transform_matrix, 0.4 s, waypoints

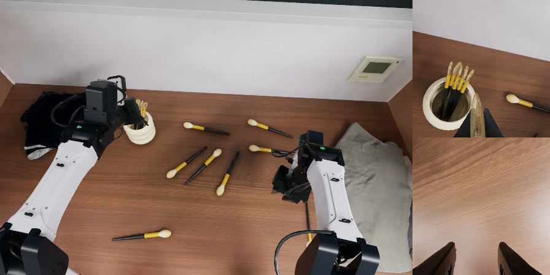R 307 -273 124, -4 18 -98, -45 -88 -14, 33. L 506 184 257, 78 -8 -62, 9 -97 24, 6. Camera 65 -45 903, 47 0 -88, 5 -100 2
right matrix: 0.894 -0.446 -0.037 0.307 -0.434 -0.884 0.177 -0.273 -0.111 -0.142 -0.984 0.124; gripper: 0.033
left matrix: 0.623 0.091 0.777 0.506 0.245 -0.966 -0.083 0.184 0.743 0.243 -0.624 0.257; gripper: 0.006

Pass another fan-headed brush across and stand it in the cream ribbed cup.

right matrix: 0.970 -0.242 -0.028 0.277 -0.239 -0.968 0.083 -0.340 -0.047 -0.074 -0.996 0.104; gripper: 0.034
left matrix: 0.726 -0.096 0.682 0.544 -0.056 -0.995 -0.080 0.190 0.686 0.019 -0.727 0.260; gripper: 0.000
